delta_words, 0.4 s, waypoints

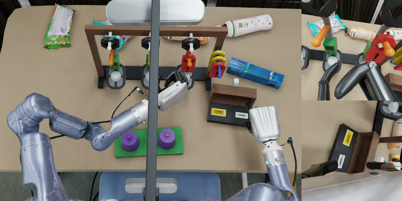R 311 1137 412, -35 80 49, -18 -57 80, 50, tips -13 87 137, -25 123 153, -27 73 96, -43 81 86, -57 79 69. L 61 1059 513, 2 65 76, 99 -10 6, 52, tips 23 80 131, 44 122 147, 37 72 86, 53 78 76, 67 77 62. Camera 1278, 0 93 38, 100 0 0

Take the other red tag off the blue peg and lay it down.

R left 29 up 11 away 27 tipaway 13 ccw 10 tipright 22 open 4t500501499i500500500m500500500 L left 114 down 10 near 26 tipnear 10 ccw 11 tipright 21 open 5t500501499i500500500m500500500
